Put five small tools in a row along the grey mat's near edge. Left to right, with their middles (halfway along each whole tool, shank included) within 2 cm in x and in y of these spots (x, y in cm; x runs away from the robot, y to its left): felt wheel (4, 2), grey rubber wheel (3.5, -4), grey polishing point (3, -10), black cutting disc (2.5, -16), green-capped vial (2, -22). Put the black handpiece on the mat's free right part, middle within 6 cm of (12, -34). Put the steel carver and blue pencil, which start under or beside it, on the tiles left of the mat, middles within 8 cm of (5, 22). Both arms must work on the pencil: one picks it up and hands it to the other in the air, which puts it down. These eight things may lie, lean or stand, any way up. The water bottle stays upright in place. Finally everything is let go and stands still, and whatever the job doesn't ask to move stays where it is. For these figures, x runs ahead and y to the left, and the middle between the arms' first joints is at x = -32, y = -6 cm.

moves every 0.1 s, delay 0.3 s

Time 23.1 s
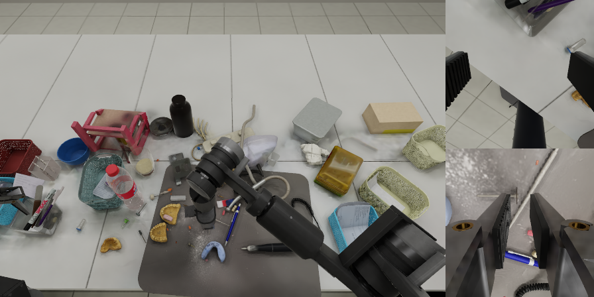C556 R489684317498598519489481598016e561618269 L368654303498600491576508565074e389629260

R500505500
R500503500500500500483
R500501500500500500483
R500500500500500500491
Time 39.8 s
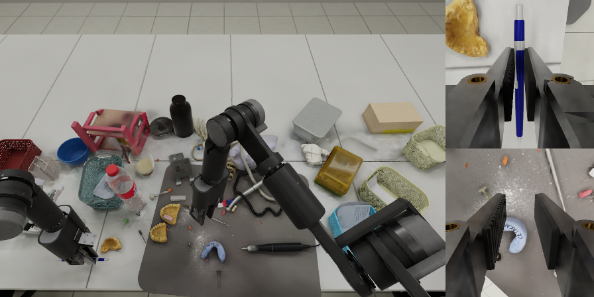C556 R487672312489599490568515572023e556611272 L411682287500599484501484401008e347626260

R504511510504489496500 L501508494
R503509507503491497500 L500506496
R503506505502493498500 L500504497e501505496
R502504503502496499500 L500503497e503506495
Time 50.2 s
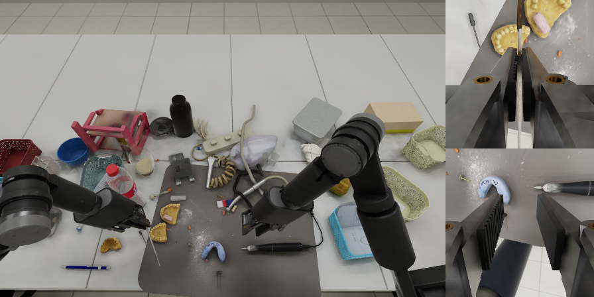C556 R520656299475597499597525500027e588626261 L445668306523597510582475551004e373634259

R559507506500501488500 L443515487489475506497
R554506505500501490500 L443517487488473507497e494511486
R537504504500501493500 L449517488488474506497e498510487
R524503502500500495500 L453517487488474506497
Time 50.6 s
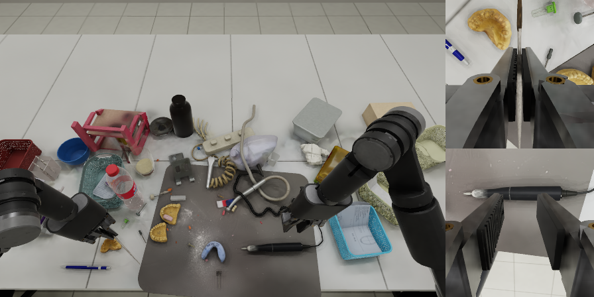C556 R545658302492600500600508500027e601621260 L421673301506600502559494581004e371637255

R510502501e511492499 L467516491492481505497
R504501500e509493500 L479515495495488503497
R502499500 L489521495497495501497
L495526495
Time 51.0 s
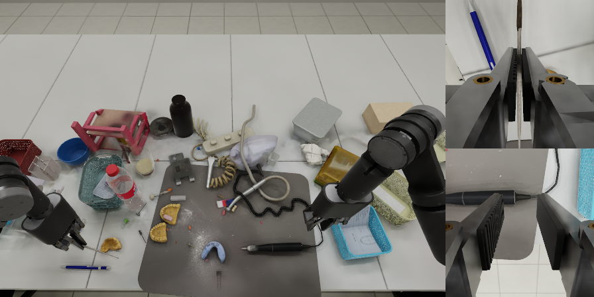C556 R559660303501600500600499500027e608618259 L400680295499599486525514596004e368641250

L498520496e501509488
L499512497e504507491
L503507498
Re506494500 L502505500
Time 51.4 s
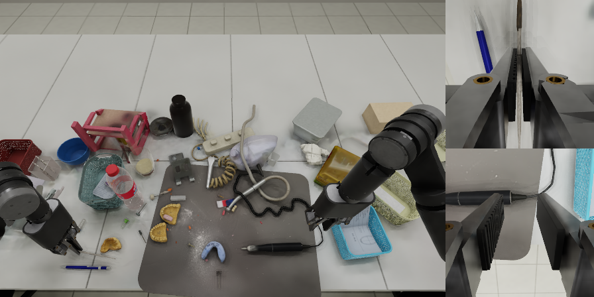C556 R560660303502600500600498500027e610616259 L395688293498598482517518597004e366644246

Re507493500 L502503501
R502500501 L501502501
L501500501500500500514
L501500501500500500511
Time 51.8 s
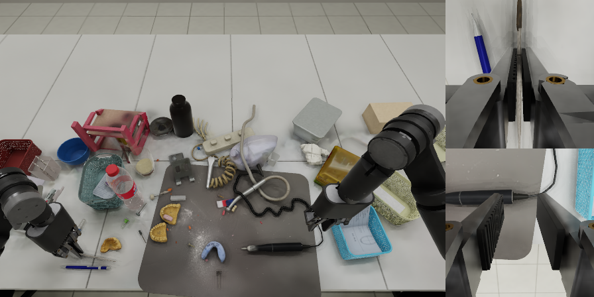C556 R559660303501600500600499500027e611616259 L395691292497598482517518597004e367645244

L502500501501500499509
L502500501
hold
hold
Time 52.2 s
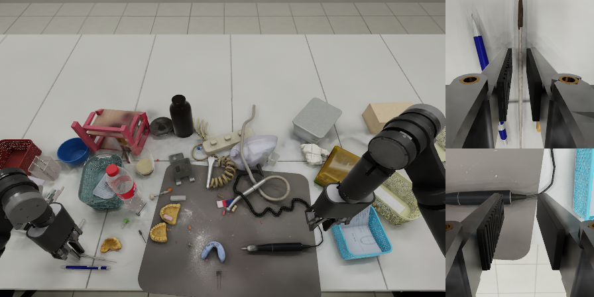C556 R560660303502600500600498500027e612615259 L395691292497598482517519597012e367645244

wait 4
L501488502
L501476504
L510473509501504500500
L518474511502509499500
L535481515504518498508
